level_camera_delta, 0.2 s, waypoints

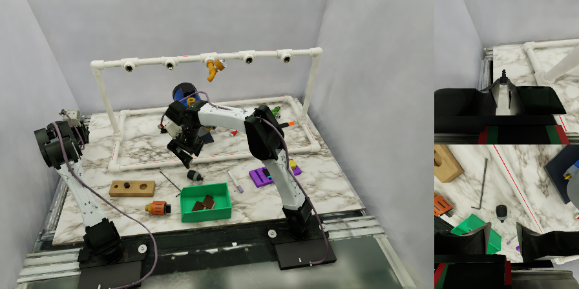R -102 777 726, -28 95 16, 46 -2 89, 58. L -586 805 912, -2 17 99, 100 0 3, 17. Camera 886, 0 70 72, 100 0 0

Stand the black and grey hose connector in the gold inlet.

R505520489496498495501 L500501500500500500483
